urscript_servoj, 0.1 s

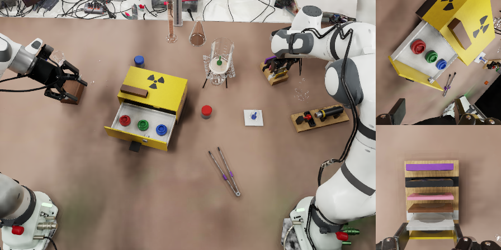R joints 12 32 -7 -108 7 141 -23, 636 -467 78, 1 0 -100, 38 -92 1, 60. L joints -22 -17 19 -148 -49 114 -4, 371 341 272, -14 -75 -64, 54 -60 59, 65. Camera -198 -30 1184, 44 -1 -90, 2 -100 2
servoj([0.2143, 0.5532, -0.1297, -1.8850, 0.1174, 2.4600, -0.3953]) # right
rq_move(83) # right
servoj([-0.3777, -0.2895, 0.3361, -2.5852, -0.8540, 1.9888, -0.0698]) # left
rq_move(68) # left

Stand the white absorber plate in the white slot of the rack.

rq_move(183) # right
rq_move(69) # left
